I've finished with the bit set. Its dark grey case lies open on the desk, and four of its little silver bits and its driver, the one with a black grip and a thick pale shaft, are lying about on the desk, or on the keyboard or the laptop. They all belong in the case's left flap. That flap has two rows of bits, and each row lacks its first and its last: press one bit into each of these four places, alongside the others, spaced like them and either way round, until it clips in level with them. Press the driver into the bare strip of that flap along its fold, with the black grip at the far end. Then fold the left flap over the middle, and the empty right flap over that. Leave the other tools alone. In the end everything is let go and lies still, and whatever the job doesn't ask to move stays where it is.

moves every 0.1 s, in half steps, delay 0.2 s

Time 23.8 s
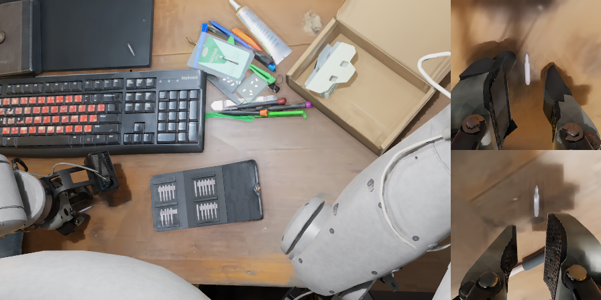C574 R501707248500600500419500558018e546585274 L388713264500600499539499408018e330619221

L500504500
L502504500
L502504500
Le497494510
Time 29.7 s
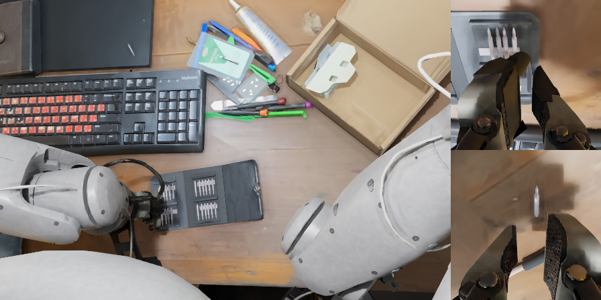C574 R501707248500600500419500558018e546585274 L424707263500600500401500488002e356603275

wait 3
L502504498
L503508494
L505510491e524488517
L505512489e533482524
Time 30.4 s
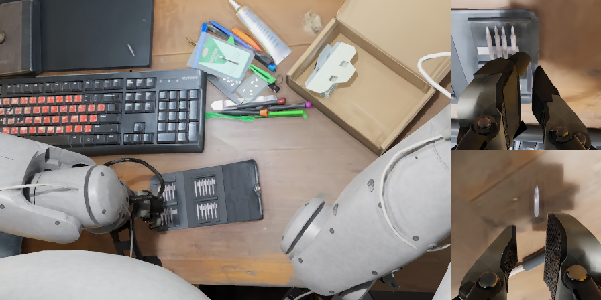C574 R501707248500600500419500558018e546585274 L424707263499600501401500488002e358603276

L500512496
L499512494
L501512494e528486517
L501514496e537478522
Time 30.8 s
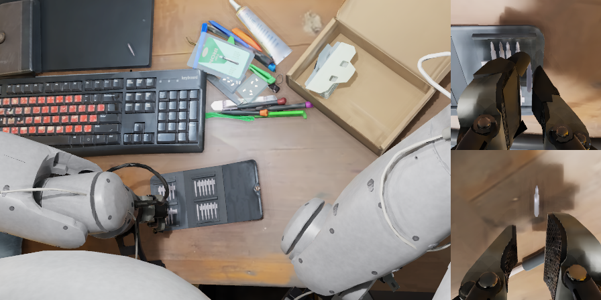C574 R501707248500600500419500558018e546585274 L425710261500600501401500488002e362601279

L496510502
L496508502
L498508500e526482513
L498508500e532478516
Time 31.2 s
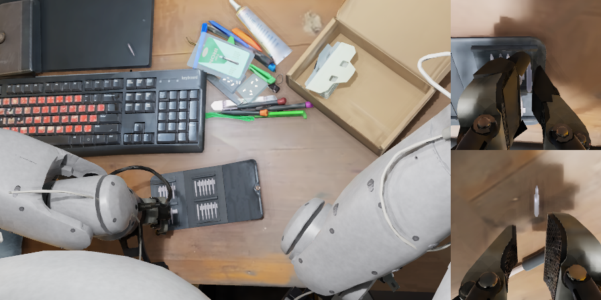C574 R501707248500600500419500558018e546585274 L425712260500600500401500488002e368598282

L496504500
L498504500
L500504500
L500504498e523486509
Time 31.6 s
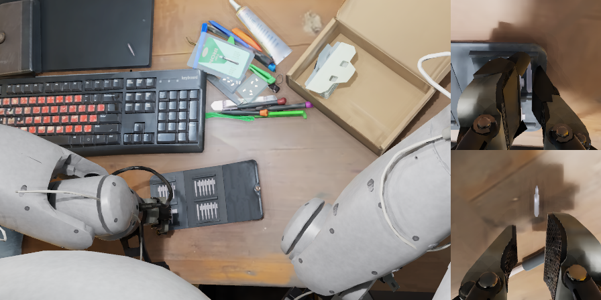C574 R501707248500600500419500558018e546585274 L425713261500600500401500488002e371596283

L498504498e526484511
L496504500
L498504500
L498506500
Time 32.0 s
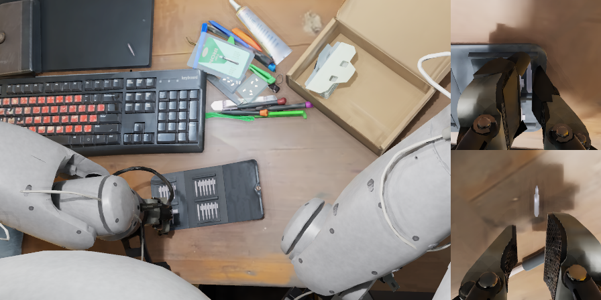C574 R501707248500600500419500558018e546585274 L425713260500600500401500488002e373595284

L500500500
hold
L500498500
hold
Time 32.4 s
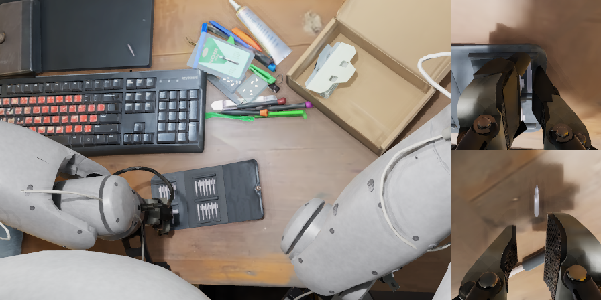C574 R501707248500600500419500558018e546585274 L425713260500600500401500488002e374595284

R496508499
R494514497
R494510499
R494512499
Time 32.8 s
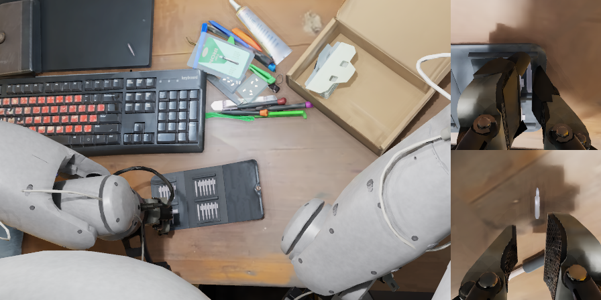C574 R501709248501600500419500558018e545586274 L425713260500600500401500488002e374595284

R492514499
R494510499
R496510500
R496512502
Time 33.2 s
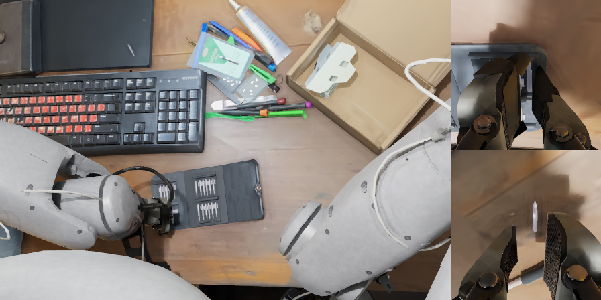C574 R500711247501600500419501558018e544589274 L425713260500600500401500488002e374595284

R496512500
R496510500
R496510500
R496506500
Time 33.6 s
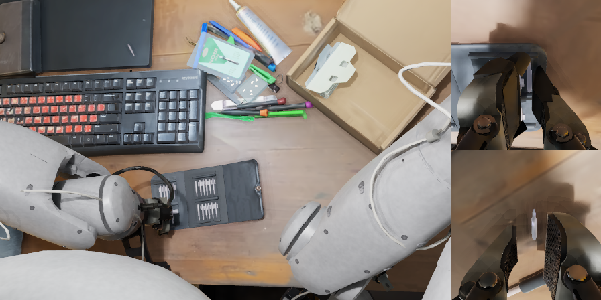C574 R500713247501600500419501558018e544590275 L425713260500600500401500488002e374595284

R496502499
R496500500
R498500500
R498500498
R496500500
R496502500
R498502498
R498502500498498502482
R496502500498498502482
